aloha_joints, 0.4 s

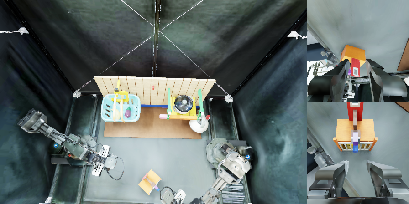R joints 49 22 1 137 -73 -74, -249 -81 107, 43 48 -77, 76 -65 2, 37. L joints -28 -34 40 8 55 -17, -103 215 203, -11 -48 -87, 97 -25 1, 27. Camera -216 12 1228, 44 -1 -90, 2 -100 2
[-0.490, -0.598, 0.691, 0.148, 0.962, -0.297, 0.43, 0.861, 0.390, 0.022, 2.400, -1.280, -1.289, 0.57]

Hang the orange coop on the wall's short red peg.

[-0.490, -0.598, 0.691, 0.148, 0.962, -0.297, 0.43, 0.872, 0.371, 0.016, 2.400, -1.281, -1.292, 0.60]
